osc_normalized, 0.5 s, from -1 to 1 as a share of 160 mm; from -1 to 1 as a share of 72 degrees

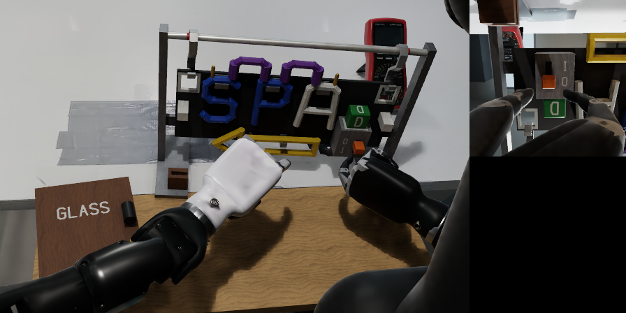R 485 -154 105, 98 -11 -17, 11 99 0, 31, tips -6 86 169, -6 140 177, -16 96 119, -34 97 119, -51 98 109. L 444 4 99, 59 -45 -67, 35 -61 71, 58, tips -15 82 171, -16 159 177, 1 103 122, 22 107 121, 38 110 118. Camera -115 202 719, 70 -17 -70, -14 -98 10

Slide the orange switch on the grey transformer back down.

[0.000, 0.000, 0.000, 0.000, 0.000, 0.000, 0.27, 0.000, 0.000, 0.000, 0.000, 0.000, 0.000, 0.000, 0.000, 0.000, 0.000, 0.000, 0.000, 0.000, 0.000, 0.000, -0.037, 0.006, 0.012, -0.240, 0.136, 0.124, -0.35, 0.000, 0.000, 0.000, 0.000, 0.000, 0.000, 0.000, 0.000, 0.000, 0.000, 0.000, 0.000, 0.000, 0.000, 0.000]
